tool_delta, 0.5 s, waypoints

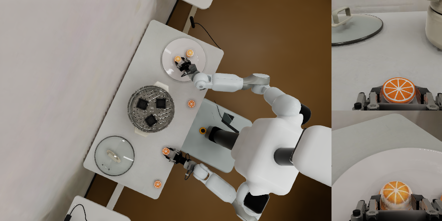R 101 1433 422, -44 65 62, 82 0 58, 47. L 14 1446 -238, -80 47 37, 43 1 90, 53. Camera 1466, 1 100 4, 100 -1 0

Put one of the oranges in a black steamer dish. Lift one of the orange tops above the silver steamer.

R554474447508503495490 L557501482499514528489
